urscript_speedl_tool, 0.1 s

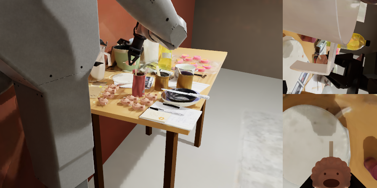R -56 368 1277, -34 94 3, 9 0 100, 36. L -197 306 1214, 59 35 73, 20 -94 28, 89. Camera 475, 0 40 92, 100 -1 0

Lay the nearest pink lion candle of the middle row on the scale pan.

speedl(in_tool([0.003, -0.003, 0.061, -0.01, 0.05, -0.08]), a=5) # right
rq_move(170) # right
speedl(in_tool([0.000, 0.000, 0.000, 0.00, 0.00, 0.00]), a=5) # left
rq_move(2) # left
